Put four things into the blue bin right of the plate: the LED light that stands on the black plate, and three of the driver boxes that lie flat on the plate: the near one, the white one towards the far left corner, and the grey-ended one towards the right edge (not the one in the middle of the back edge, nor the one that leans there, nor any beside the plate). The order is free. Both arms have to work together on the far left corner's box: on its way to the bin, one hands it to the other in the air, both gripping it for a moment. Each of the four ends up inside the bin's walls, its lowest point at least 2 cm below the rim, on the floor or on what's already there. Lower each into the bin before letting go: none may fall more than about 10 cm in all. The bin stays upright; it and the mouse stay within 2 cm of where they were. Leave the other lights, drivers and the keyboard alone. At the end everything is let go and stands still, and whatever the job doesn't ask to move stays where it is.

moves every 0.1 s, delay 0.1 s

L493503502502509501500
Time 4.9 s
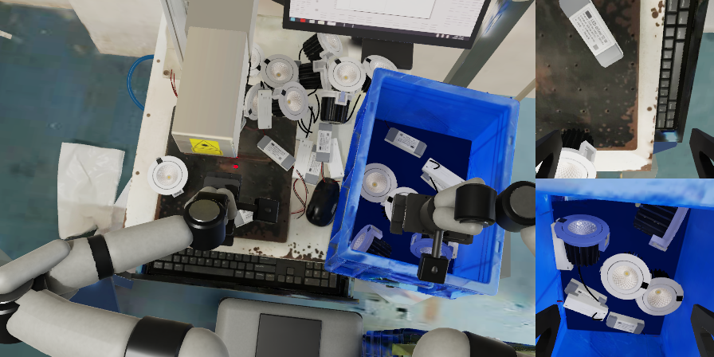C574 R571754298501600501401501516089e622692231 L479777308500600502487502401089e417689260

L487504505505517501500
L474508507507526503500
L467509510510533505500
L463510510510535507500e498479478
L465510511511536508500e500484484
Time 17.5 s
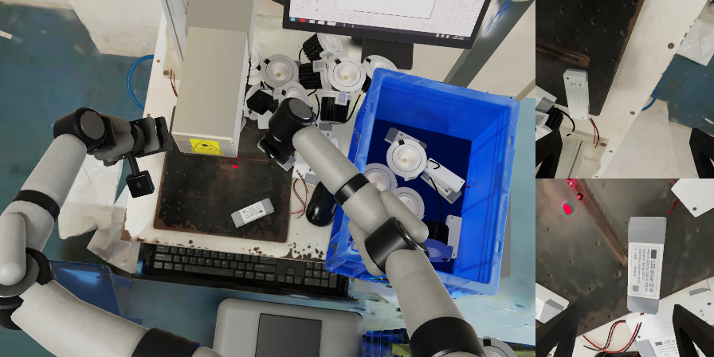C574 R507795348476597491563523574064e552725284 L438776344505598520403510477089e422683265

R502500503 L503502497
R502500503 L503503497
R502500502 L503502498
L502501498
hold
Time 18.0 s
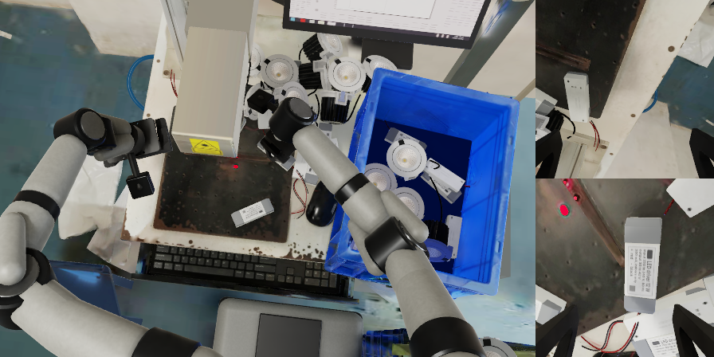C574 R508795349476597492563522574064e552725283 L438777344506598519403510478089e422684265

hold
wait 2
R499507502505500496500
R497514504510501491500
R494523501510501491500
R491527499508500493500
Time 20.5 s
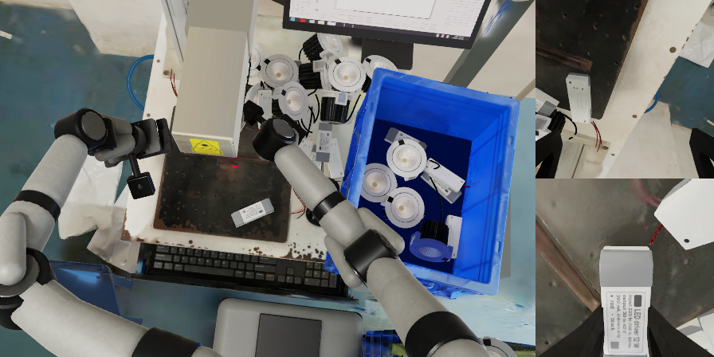C574 R506808352489599509565500576028e548732280 L438777344506598519403510478089e422684265

R508452500501492507490
R518438504502487504490
R528432507502482500490 L507507506501501500476
R534432508502480497490 L514513511502502500476
R535433506502477496490 L526523519503504500486
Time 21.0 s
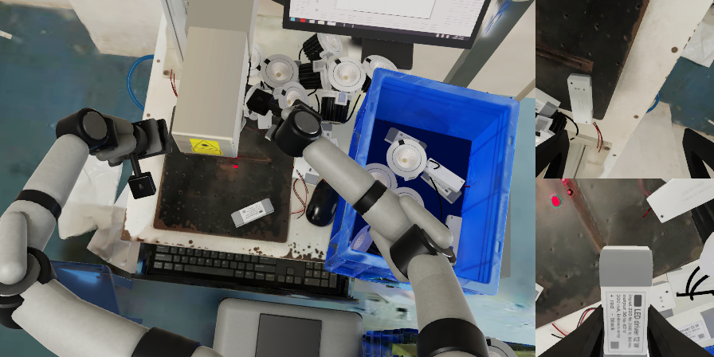C574 R514782352481598506546504589028e567722281 L441778345507598519403511480064e423686268

R533432506502477496490 L530529524503504501500
R535433503502476496490 L533530526504505501500
R538436500501475496490 L534530524504505501500
R546443495501473496490 L525524519503503501500
R552450491500472497490e538454474 L518518514502502501500
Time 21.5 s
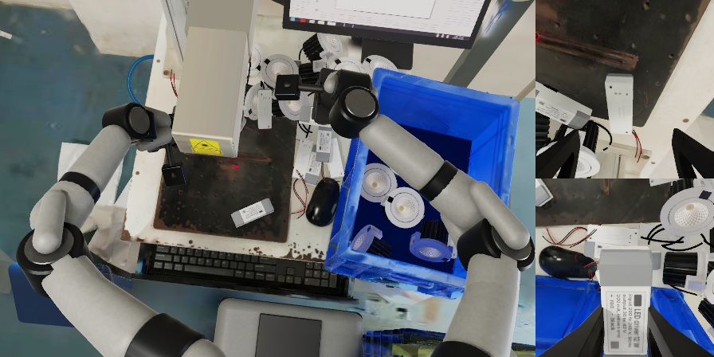C574 R532752352486599500503500600028e586699277 L456791356507597525401510489064e429695277

R560466484500471498490e541462467 L508509508
R566479480501471497490 L500503504
R568504476499473498490 L497501502
R563520473497474499490 L496500502
R553538479497475501490e518507482 L497500501
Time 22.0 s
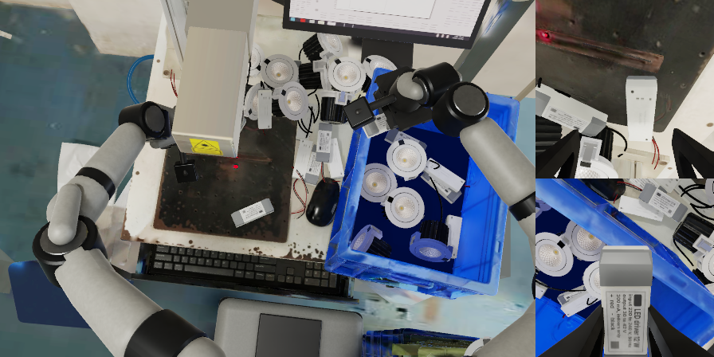C574 R561747342490599495453500588027e602690264 L459793358507596525401510490064e432698279

R547548487498476501490e507514494 L498500501
R535557500498479501490
R522563507498480501490
R506561513499484503490
R496558513499486503490
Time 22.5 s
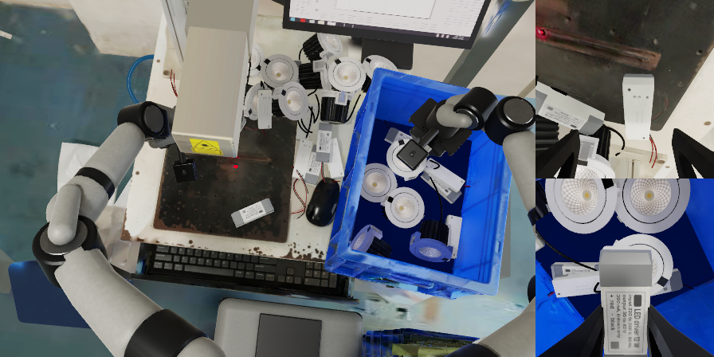C574 R580775341492599487425503566027e602701265 L458793358506596526401509490064e432698279

R492547509500491502490e473525523
R490537505500496502490e479517516
R493521503500497501490
R495509505
R496501503501499501520
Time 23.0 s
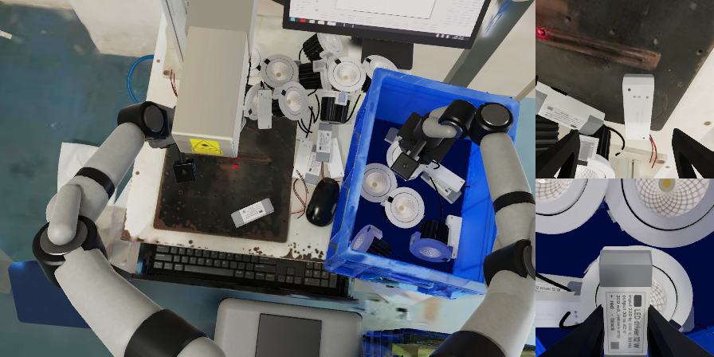C574 R579793343492599485421503561028e594712272 L458793358506596526401509490064e432698279

R496498503501499501520
R497497503501499501518
R498497503
R497496503
R498497502
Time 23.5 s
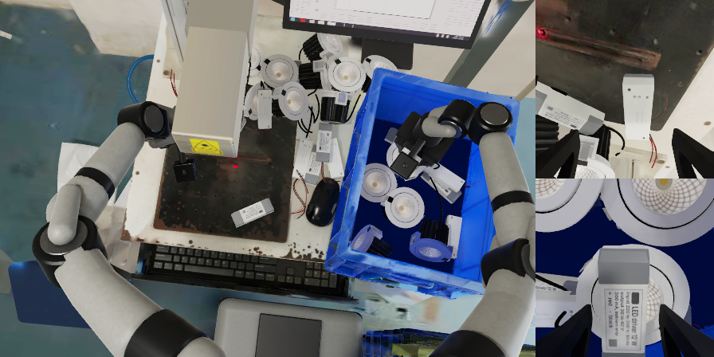C574 R578792343491599486420502560046e593712273 L458793358506596526401509490064e432698279

R498498502
R498498501
R499499501
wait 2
R500484500 L498512504499499503500
R500470500 L495524507499498507500
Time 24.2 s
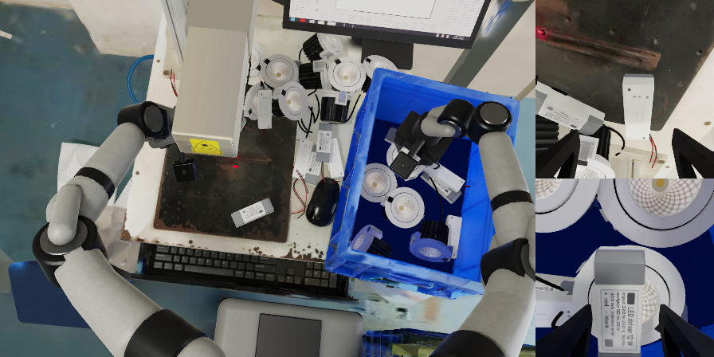C574 R577792343490598486420500560046e595709271 L457794359505596526401508489064e433700280

R500448495501501499500 L497532507499498507500
R501436489502503499500 L501532506499499506500
R494434480502505499500 L500528506499499504500
R489438476502507498500 L501523506
R471450471502509497519e512451471 L503517503
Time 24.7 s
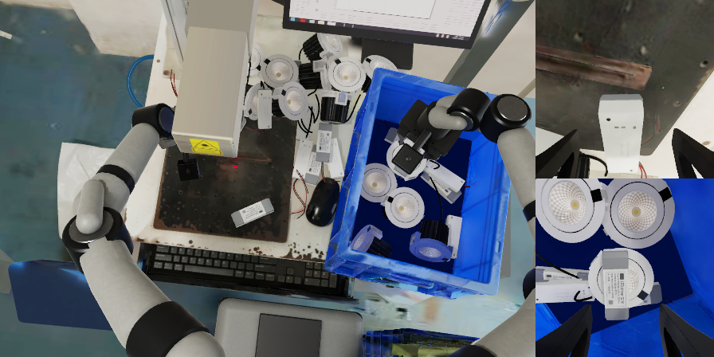C574 R572763337488599490423497564046e603694263 L455808363495597526401498486064e439708284

R459458472502511496519e504456476 L504512501
R446470475503511496511 L503505500499500499460
R440478478503512496500 L502501500500500499460
R436494477502512497500 L502500499500501499460
R432503478502511497500 L501500499499501499470
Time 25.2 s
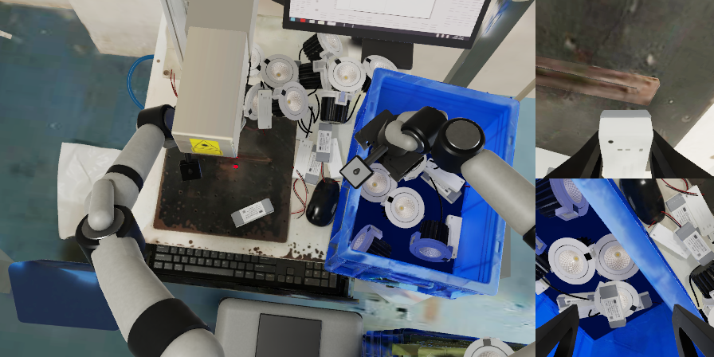C574 R546750326495600497438499579064e602679258 L455811363495597525401499486028e442711286

R432516480501510497500 L502500499499501500473
R433524481500509498500 L500500499500500500473
R438535484500507498500 L500488497500500500473
R442543485500506498500 L498476497
R449554487499505499500 L485465486499500498490
